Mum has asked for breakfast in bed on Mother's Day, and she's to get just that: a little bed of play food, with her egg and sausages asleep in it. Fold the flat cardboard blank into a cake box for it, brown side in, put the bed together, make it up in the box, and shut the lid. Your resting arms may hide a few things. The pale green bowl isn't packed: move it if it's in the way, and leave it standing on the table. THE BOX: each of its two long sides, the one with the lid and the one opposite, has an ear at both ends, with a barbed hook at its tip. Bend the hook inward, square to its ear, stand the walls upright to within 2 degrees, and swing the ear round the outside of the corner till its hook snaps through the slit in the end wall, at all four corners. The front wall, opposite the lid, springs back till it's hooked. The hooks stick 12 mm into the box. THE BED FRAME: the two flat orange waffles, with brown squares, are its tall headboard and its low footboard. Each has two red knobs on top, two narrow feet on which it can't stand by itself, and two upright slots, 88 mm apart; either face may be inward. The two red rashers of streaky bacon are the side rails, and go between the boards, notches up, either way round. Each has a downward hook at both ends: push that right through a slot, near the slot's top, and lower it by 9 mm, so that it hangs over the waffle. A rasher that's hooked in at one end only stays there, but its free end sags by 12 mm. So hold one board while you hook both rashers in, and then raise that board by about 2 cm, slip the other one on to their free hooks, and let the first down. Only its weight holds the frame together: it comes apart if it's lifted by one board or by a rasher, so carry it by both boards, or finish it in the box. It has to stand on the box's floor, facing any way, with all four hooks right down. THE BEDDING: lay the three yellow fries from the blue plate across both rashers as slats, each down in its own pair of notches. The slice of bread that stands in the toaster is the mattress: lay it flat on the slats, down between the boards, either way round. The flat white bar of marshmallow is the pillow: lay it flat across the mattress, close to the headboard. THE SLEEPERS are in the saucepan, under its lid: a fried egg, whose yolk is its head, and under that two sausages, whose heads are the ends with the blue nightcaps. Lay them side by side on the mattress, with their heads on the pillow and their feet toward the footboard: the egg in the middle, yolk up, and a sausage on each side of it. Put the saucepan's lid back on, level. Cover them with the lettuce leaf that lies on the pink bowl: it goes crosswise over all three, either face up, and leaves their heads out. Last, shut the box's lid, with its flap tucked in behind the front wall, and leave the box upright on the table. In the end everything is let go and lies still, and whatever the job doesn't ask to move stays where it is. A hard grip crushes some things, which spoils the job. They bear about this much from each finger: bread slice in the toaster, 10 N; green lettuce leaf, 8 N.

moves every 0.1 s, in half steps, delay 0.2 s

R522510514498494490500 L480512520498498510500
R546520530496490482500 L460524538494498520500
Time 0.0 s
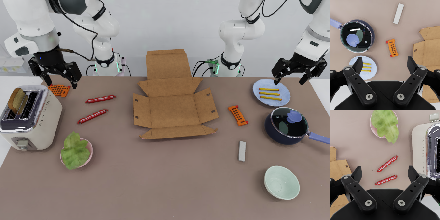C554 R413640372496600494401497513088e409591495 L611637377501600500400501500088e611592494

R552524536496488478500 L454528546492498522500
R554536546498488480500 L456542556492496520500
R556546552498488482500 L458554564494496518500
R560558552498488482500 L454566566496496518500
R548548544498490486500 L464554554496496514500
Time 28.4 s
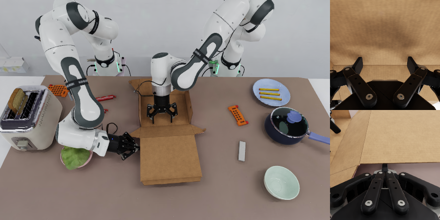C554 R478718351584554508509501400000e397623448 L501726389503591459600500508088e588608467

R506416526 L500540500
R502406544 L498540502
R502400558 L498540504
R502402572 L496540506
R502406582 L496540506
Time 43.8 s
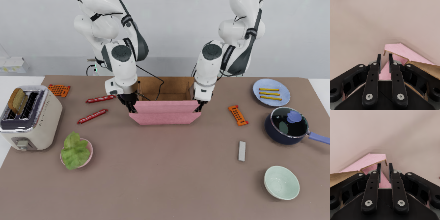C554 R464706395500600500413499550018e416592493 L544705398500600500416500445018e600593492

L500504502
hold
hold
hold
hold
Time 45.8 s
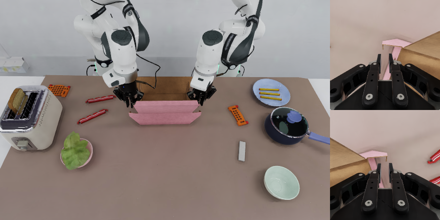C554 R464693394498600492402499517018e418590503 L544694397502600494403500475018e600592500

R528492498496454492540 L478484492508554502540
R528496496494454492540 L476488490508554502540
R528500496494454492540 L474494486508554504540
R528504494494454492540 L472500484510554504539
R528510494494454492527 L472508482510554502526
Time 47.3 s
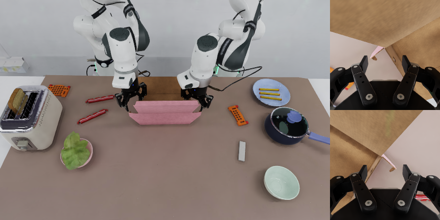C554 R468694391506598483418495443070e418590505 L538696394500600498414502550070e599593492

R528528490504492490500 L482512482504516502500
R526524490506496488500 L484508482504510502500
R526520490506498488500 L484504482502508502500
R526518492504500490500 L486502484502508502500
R526516492504502488500 L486502484504506502500
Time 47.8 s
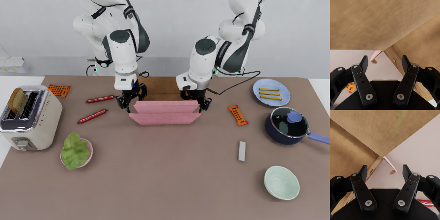C554 R468696391507598483423495436070e418590503 L537698394501600499418502557070e599594489

R526516492504502490500 L486502484504506504500
R522516492506502490500 L488504486504504502500
R516512492504500494500 L492504492
R510504492 L496504498
R508496492
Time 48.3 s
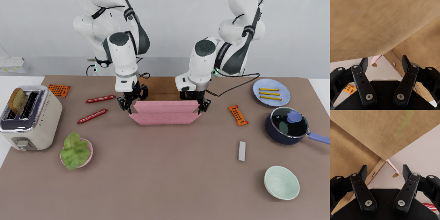C554 R471699391511598485422498437070e418590501 L536698391500600499419500559070e599595487

R506492496 L504496504
R502492500 L506494504
R500494502 L506496502
R498498504 L506496502
R496498504 L506498504
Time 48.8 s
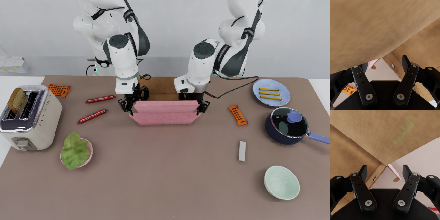C554 R472699389512598484423500437070e417591499 L535699391500600501419499559070e599596486

R496500504 L504498504
R496500504 L504498504
R496498504 L504498504
R496498504 L504498504
R496498502 L504498504
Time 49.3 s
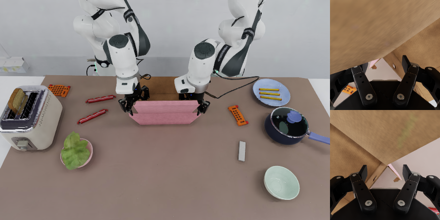C554 R472699390512598485423500437070e417591499 L535698391500600501419500559070e599596486

R496498502 L504498504
R496496502 L504500504
R496496500 L502502504
R498496500 L502504504
R498498502 L502504502
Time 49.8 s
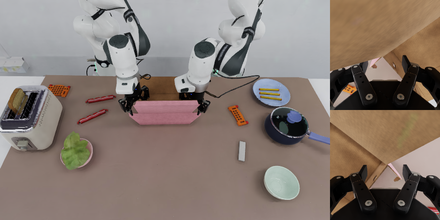C554 R472699390512598485423500436070e417591499 L536698391500600500419500559070e599595486

R498498502
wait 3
R500516500 L498516498498502502500
R502534496500498500500 L498534498
R502550494 L498548498498506502500
R504560490 L498554496500506500500
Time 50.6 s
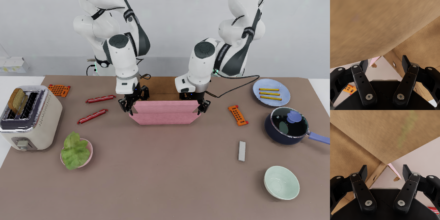C554 R472699390512598485423500437070e417591499 L536699392500600500419500559070e599595486

R508560486498496500500 L496548492
R508550484 L492536488
R508538484 L490524486
R508528486 L488516486
R508522486 L490512486
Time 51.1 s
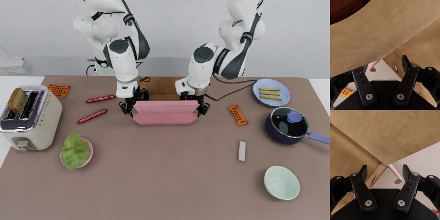C554 R472704390512598487423501436070e417591497 L537705393501600500420501561070e599596486

R508520494498516500500 L490512490500486502500
R506514502500532500500 L490512494500470502500
R504508508500544500500 L490510498500456502500
R502502512500550500500 L490510502500448502500
R500500514498552500500 L490510506500446502500
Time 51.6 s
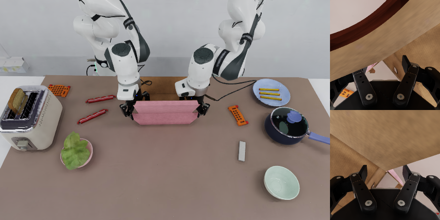C554 R473707389510598485417500444070e417592494 L537706393501600500415501552070e599596485

R498498514498552500500 L490508510500444502500
R494494516498552500500 L492504512500444502500
R494490518498554500500 L492498514500444502500
R492484520498554502500 L494492516500444502500
R490480524498554504500 L494488518500442502500
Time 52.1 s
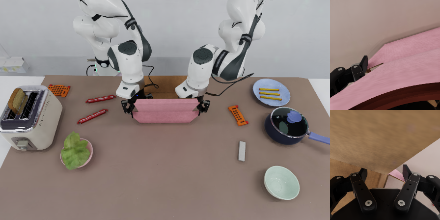C554 R474708390506598482404501474070e417592494 L536707394501600500402501522070e599596485

R488480522498540504500 L494488516500458502500
R486480520498524504500 L494490514500474502500
R484480516498512504500 L494492512500484504500
R484482516498508506500 L494494510500490504500
R484482516500506506460 L494494510502492504460
